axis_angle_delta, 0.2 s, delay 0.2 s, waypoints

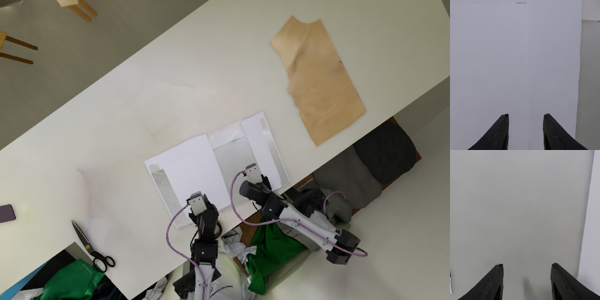R 277 -168 77, 17 5 -98, -18 -98 -8, 36. L 347 38 126, 44 -20 -88, -18 -98 13, 26. Camera 651 -161 1159, -18 1 -98, -55 -83 9

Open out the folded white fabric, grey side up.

right position: 3.1 -5.3 0.1; rotation: 0.55 -0.82 -0.17 5.4; gripper: 3.6
left position: 2.4 -7.3 -3.3; rotation: -0.60 -0.69 -0.41 3.2; gripper: 2.6
